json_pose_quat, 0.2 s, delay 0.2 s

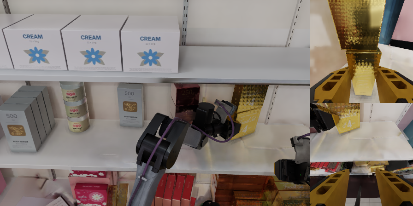R 246 -274 81, 81 0 -59, 0 -100 -1, 52. L 489 -154 84, 55 -82 -13, -83 -56 2, 43. Camera -348 123 662, 86 3 -51, 4 -100 0
{"right": {"position": [0.246, -0.274, 0.081], "rotation": [0.002, -0.892, 0.003, -0.452], "gripper": 0.052}, "left": {"position": [0.489, -0.154, 0.084], "rotation": [0.316, 0.668, -0.346, 0.578], "gripper": 0.043}}

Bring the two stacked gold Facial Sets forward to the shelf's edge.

{"right": {"rotation": [0.001, -0.892, 0.003, -0.452], "gripper": 0.051}, "left": {"position": [0.426, -0.157, 0.124], "rotation": [0.369, 0.592, -0.428, 0.575], "gripper": 0.026}}
